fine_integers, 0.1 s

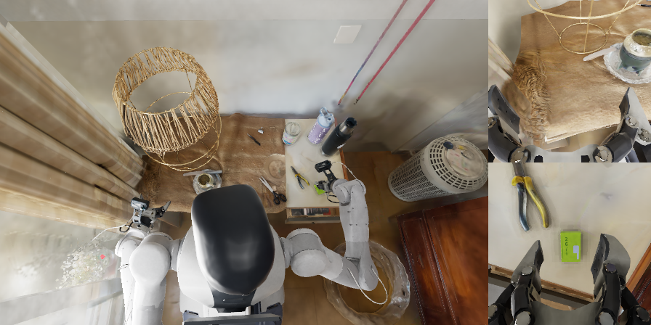R 335 -446 82, 44 15 -89, 34 -94 1, 63. L 252 353 163, 93 -24 -27, -25 -97 -3, 126. Camera 0 -28 1268, 35 -2 -94, -2 -100 1
33532,-44608,8250,-29375,-5110,-7235,6259,25247,35253,16255,23760,-3310,18174,12620

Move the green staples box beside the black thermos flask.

32153,-45583,5620,-29757,-5158,-5961,6175,25247,35253,16255,23760,-3310,18174,12620
